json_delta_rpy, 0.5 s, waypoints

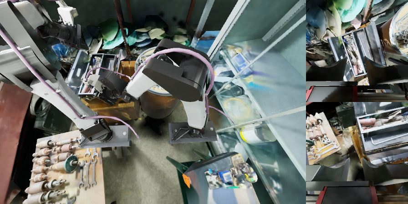R 197 233 207, 23 79 -57, 96 -28 0, 42. L 450 348 335, 63 -26 -73, -37 -93 1, 61. Camera -81 3 753, 41 -4 -91, -5 -100 2

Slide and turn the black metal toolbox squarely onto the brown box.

{"done": true}
